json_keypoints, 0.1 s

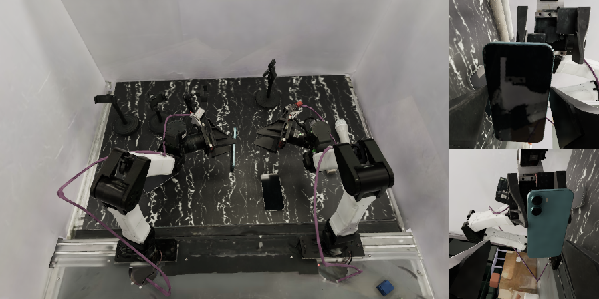R 322 -81 200, 33 94 7, 17 1 -99, 90. L 317 18 163, 33 -94 -12, -18 -18 97, 71. Camera -176 27 962, 51 1 -86, -2 -100 -2
{"right": {"points": [282.5, -194.3, 191.7, 312.7, -81.8, 254.1, 331.3, -80.7, 145.3]}, "left": {"points": [277.5, 130.3, 177.2, 308.5, 9.5, 207.4, 325.2, 26.1, 119.3]}}

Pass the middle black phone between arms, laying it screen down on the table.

{"right": {"points": [260.7, -181.6, 198.7, 291.5, -71.5, 264.8, 317.4, -69.6, 157.3]}, "left": {"points": [276.0, 126.5, 205.6, 314.7, 13.0, 231.0, 326.7, 17.3, 182.8]}}
